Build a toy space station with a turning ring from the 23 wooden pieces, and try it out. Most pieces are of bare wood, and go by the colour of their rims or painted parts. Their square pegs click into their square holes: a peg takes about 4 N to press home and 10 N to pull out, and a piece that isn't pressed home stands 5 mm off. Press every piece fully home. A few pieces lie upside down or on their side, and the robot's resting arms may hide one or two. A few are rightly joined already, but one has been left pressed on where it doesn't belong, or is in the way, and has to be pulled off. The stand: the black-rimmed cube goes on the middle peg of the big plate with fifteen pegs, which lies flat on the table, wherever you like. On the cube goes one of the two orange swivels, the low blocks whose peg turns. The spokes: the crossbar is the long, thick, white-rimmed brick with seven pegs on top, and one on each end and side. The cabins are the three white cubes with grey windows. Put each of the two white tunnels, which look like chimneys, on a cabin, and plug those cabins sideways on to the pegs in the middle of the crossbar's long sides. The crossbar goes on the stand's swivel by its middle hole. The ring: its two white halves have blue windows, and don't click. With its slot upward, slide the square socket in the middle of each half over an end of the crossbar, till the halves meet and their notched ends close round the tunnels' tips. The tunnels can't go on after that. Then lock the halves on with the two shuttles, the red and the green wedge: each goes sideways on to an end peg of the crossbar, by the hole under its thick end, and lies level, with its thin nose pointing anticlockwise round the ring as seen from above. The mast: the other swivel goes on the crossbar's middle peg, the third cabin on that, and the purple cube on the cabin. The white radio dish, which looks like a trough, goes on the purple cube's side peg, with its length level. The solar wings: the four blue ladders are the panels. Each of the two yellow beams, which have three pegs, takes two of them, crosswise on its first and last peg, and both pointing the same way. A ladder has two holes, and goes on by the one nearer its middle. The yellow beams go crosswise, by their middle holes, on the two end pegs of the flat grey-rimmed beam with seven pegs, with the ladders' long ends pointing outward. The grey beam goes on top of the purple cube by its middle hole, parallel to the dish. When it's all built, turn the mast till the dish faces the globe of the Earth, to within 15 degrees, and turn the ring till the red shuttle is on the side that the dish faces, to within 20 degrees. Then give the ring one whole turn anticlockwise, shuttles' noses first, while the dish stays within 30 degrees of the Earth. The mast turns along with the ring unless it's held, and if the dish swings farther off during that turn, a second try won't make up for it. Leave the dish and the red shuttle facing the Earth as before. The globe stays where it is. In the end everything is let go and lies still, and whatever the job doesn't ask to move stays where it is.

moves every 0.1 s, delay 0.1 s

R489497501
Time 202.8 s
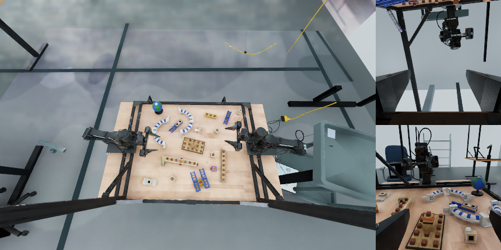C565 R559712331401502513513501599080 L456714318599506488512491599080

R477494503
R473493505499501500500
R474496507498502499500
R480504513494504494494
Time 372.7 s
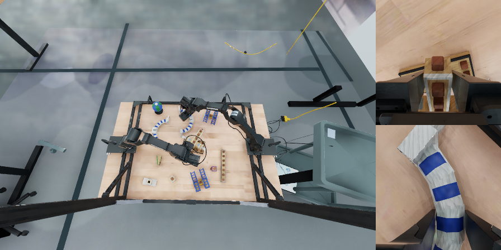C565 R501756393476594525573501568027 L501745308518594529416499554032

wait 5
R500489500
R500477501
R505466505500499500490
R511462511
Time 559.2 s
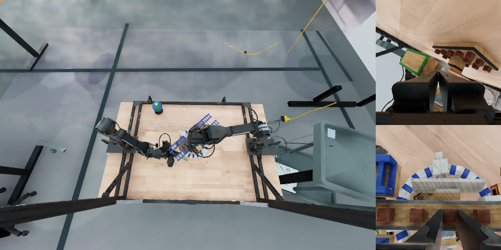C565 R511712327465586536573501568013 L485741308588547509467545583000

L473495520501510501500
L476497525501511501500
L480498525500510501500
L487500526500512501500
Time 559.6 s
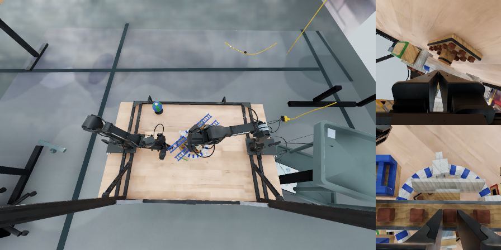C565 R511712327465586536573501568013 L475739318587548497478544587000

L493500532501513501500
L495500531501513500500
L500500530501513500500
L505500532501513500500
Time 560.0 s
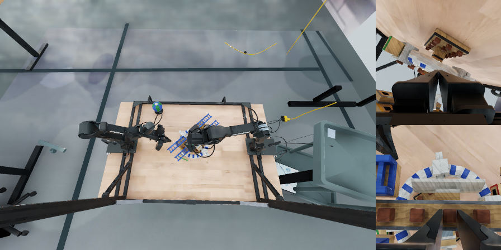C565 R511712327465586536573501568013 L472738330585549483492544590000

L507499533500513500500
L510499531500513499500
L514498531500512499500
L516499530500512500500
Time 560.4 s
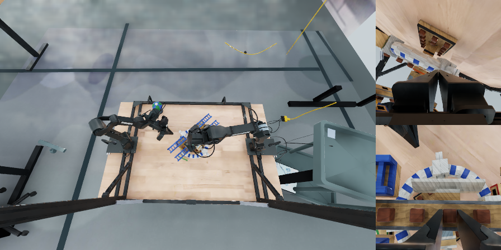C565 R511712327465586536573501568013 L476738343582549469508544590000

L519499528499513500500
L522499527499513500500
L524499525500512499500
L529502517500511499500
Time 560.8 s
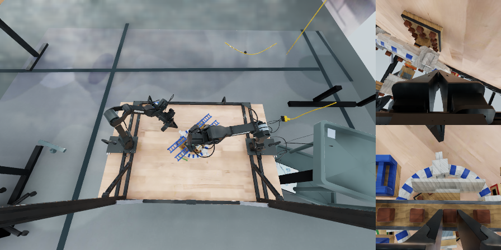C565 R511712327465586536573501568013 L484738355575549455523544587000

L533505510500510500500
L523504504500507500500
L510507488500500500500
L504512474499494500500
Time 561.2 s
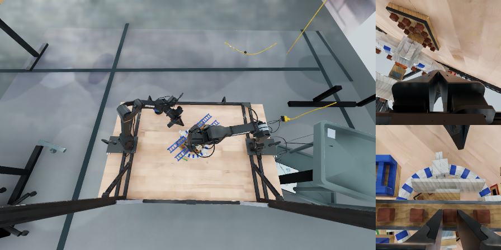C565 R511712327465586536573501568013 L494740358570548447533544584000

L493510468499489501500
L482505471499486500500
L484502481500490500500
L486502480500490500500
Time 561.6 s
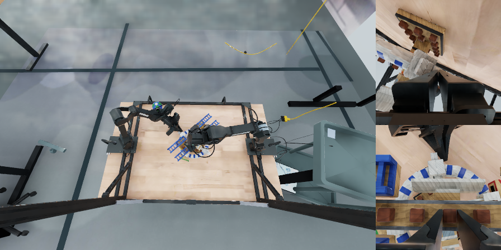C565 R511712327465586536573501568013 L491742347577548458520545587000

L484501475500488500500
L487501479500491500500
L490500478499490500500
L490501472500487500500
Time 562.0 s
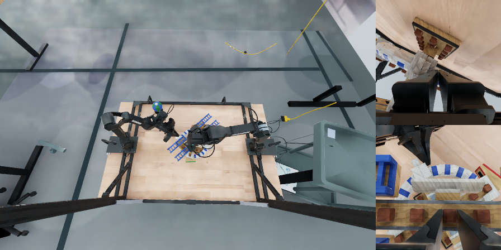C565 R511712327465586536573501568013 L485743338582549468508544589000

L492502478499490500500
L495500478499490500500
L496500471500488500500
L497501477500490500500
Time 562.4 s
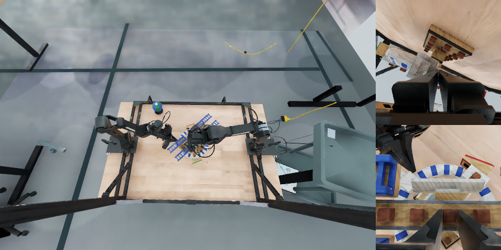C565 R511712327465586536573501568013 L483743328585548481495544590000

L501501479499490500500
L503500475499489500500
L503500477499490500500
L504500483499492500500
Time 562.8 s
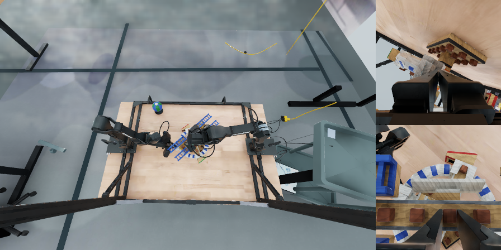C565 R511712327465586536573501568013 L483742319587548495481544588000

L504500484500493500500
L504499485500494499500
L503500490500495500500
L503501493500496500500
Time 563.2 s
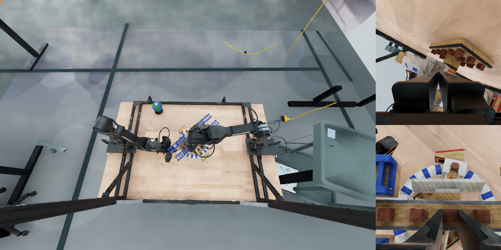C565 R511712327465586536573501568013 L484742313588548502474544586000

L503501492500497500500
L503500493
L502501495500498500500
L502500496
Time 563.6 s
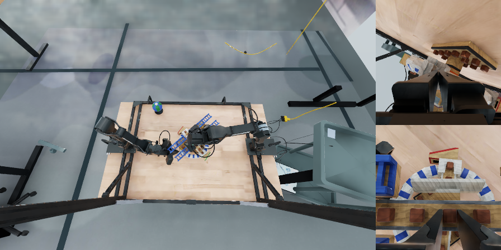C565 R511712327465586536573501568013 L486742310588547506471544585000

L502501495500498501500
L503500495499498500500
L502501496
hold
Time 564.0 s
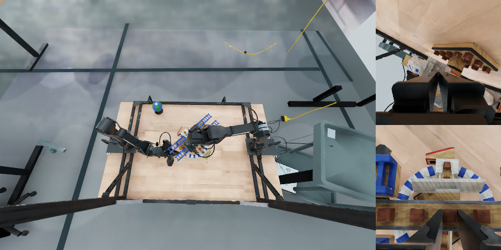C565 R511712327465586536573501568013 L487742308588547508468544584000

hold
hold
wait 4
L488496498500499501500
L477491495
